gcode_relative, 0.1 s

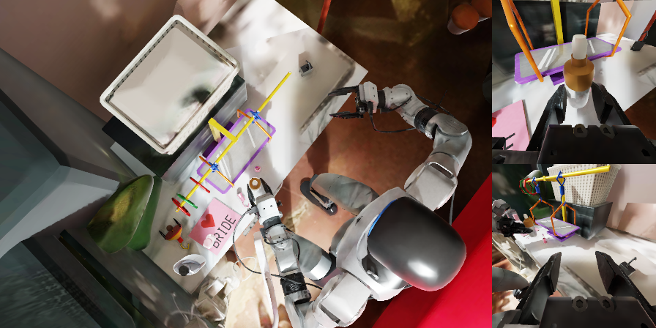R 252 -242 126, 73 66 -18, 67 -74 -2, 50. L 282 49 64, 84 -47 -29, -49 -87 -1, 32. Camera 246 141 1170, 8 -11 -99, -78 -63 0

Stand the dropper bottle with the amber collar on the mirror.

T1 G91 G1 X0.0 Y0.0 Z0.0 A0.0 B0.0 C0.0 S50.3
T2 G91 G1 X-0.5 Y-0.2 Z-0.2 A0.0 B0.0 C0.0 S0.0
